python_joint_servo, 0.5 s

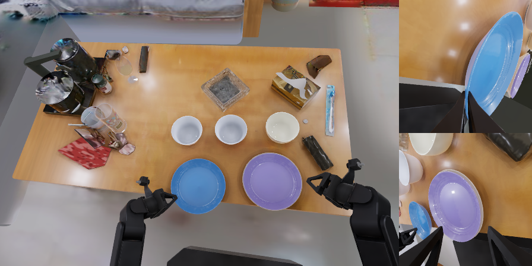R joints -18 27 17 -98 -66 -40 71, 557 -205 119, 34 51 -79, -26 -76 -60, 57. L joints -2 -21 4 92 71 22 -67, 479 261 29, 40 -58 -70, 40 -58 71, 3. Torso joints 194. Base. Camera 385 53 932, 36 15 -92, 12 -99 -11
right.servo_j([-0.306, 0.467, 0.301, -1.706, -1.151, -0.696, 1.238])
right.gripper.move(0.057)
left.servo_j([-0.041, -0.373, 0.064, 1.605, 1.241, 0.392, -1.166])
left.gripper.move(0.003)
torso.move(0.194)
base.move(0.000, 0.000, 0.000)

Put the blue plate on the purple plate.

right.servo_j([-0.653, 0.380, 0.615, -1.423, -0.881, -0.716, 1.193])
right.gripper.move(0.058)
left.servo_j([-0.040, -0.373, 0.064, 1.661, 1.235, 0.486, -1.210])
left.gripper.move(0.000)
